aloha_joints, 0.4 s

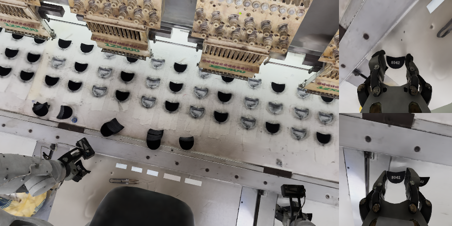R joints -78 30 29 -125 5 6 3, 242 -449 24, 42 7 -90, 18 -98 1, 50. L joints -53 -31 105 -133 9 15 -3, 232 298 16, 28 -24 -93, -67 -74 -1, 50. Camera 180 -44 1194, 26 6 -96, 21 -98 0
[-0.929, -0.550, 1.835, -2.330, 0.150, 0.267, -0.047, 0.42, -1.369, 0.517, 0.500, -2.187, 0.082, 0.106, 0.046, 0.42]

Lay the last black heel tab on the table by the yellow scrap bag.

[-0.929, -0.549, 1.835, -2.330, 0.150, 0.267, -0.047, 0.38, -1.382, 0.490, 0.488, -2.164, 0.066, 0.106, 0.033, 0.38]
